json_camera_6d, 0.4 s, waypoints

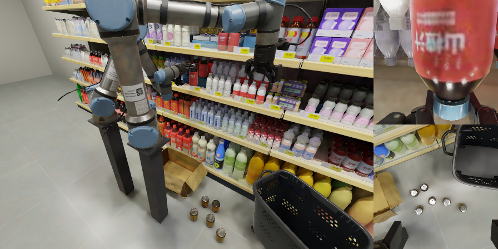R 312 -161 709, 13 78 61, 57 45 -69, 88. L 51 -415 1158, 70 -44 56, -71 -38 59, 33. Camera 1298, 0 -84 -54
{"right": {"position": [0.312, -0.161, 0.709], "rotation": [0.814, -0.440, 0.380, 0.566, 0.448, -0.692], "gripper": 0.088}, "left": {"position": [0.051, -0.415, 1.158], "rotation": [0.045, 0.814, 0.579, -0.708, -0.384, 0.593], "gripper": 0.033}}

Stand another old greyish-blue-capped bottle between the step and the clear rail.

{"right": {"position": [0.311, -0.161, 0.709], "rotation": [0.814, -0.440, 0.380, 0.565, 0.448, -0.692], "gripper": 0.087}, "left": {"position": [0.118, -0.441, 1.225], "rotation": [0.045, 0.814, 0.580, -0.708, -0.383, 0.593], "gripper": 0.000}}
